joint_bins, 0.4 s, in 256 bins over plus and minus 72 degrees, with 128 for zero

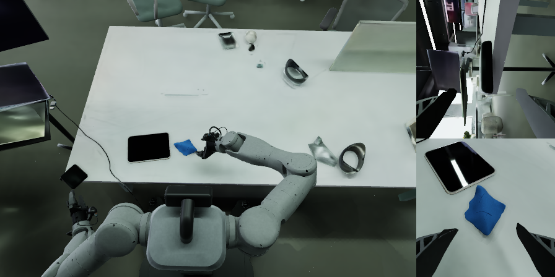R joints -10 -47 -21 -94 70 18 10, 466 -5 98, 29 63 -72, 91 -42 0, 82. L joints 135 -45 -86 -67 21 -3 56, 212 602 20, 89 45 -10, -7 -8 -99, 82. Camera -97 -49 1252, 47 0 -88, 3 -100 1

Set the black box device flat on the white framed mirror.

128 128 128 128 128 128 128 255 107 128 134 146 133 123 123 255
